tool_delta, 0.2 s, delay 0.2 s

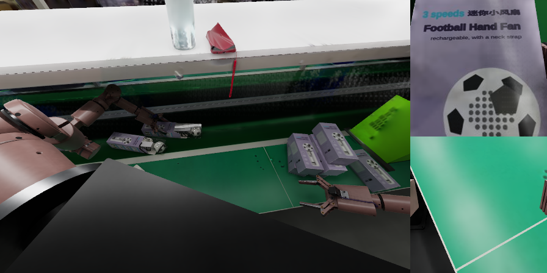R 377 569 149, -77 57 29, 35 0 94, 81. L -239 636 554, 69 72 0, -6 6 -100, 81. Base. Head 19 53. Camera 681, 0 79 61, 100 1 0

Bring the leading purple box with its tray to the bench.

R500500500500500500500 L491500507495500497500 B500500499
